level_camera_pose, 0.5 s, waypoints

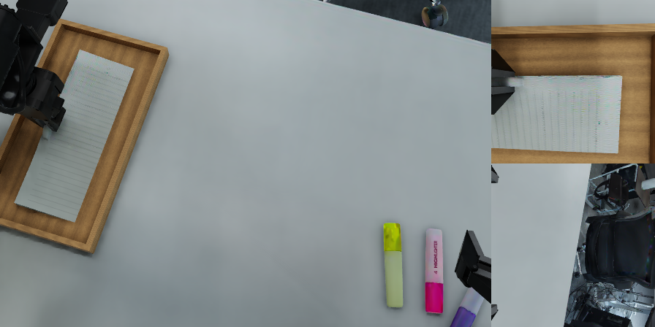R 289 622 123, 1 59 81, 100 2 -2, 107. L -284 792 324, 1 100 0, 96 -1 -28, 9. Camera 834, 0 95 31, 100 0 0
R572656281501559581600502498107 L429698331501600500596499472009

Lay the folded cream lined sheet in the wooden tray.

L427701331501600500596499472000
